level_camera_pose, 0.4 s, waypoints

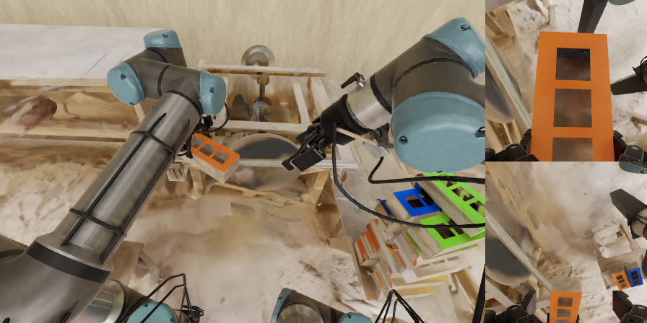R 117 364 365, -48 84 25, -46 0 -89, 87. L -126 495 513, 15 98 -9, -54 1 -84, 82. Camera 896, 1 73 68, 100 -1 0
R529591341452584525454500411087 L468624378515598491446501416082

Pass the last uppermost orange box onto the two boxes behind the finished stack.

R529591341452584525454500411088 L502608360520597488452500412070
